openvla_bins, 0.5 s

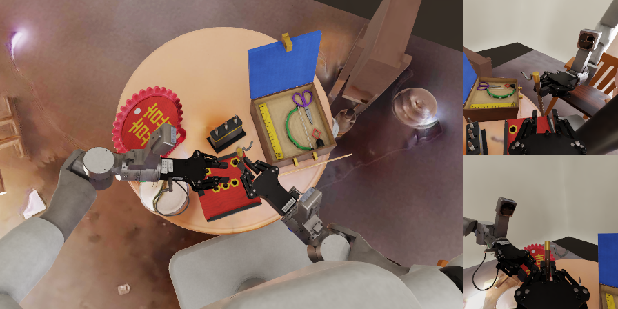R 26 20 903, -71 -71 6, 68 -65 33, 10. L -20 40 920, 96 7 25, 7 86 -50, 28. Camera 1176, 0 -24 -97

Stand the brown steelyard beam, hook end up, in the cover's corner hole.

124 133 120 136 120 127 0 128 128 128 128 128 128 103
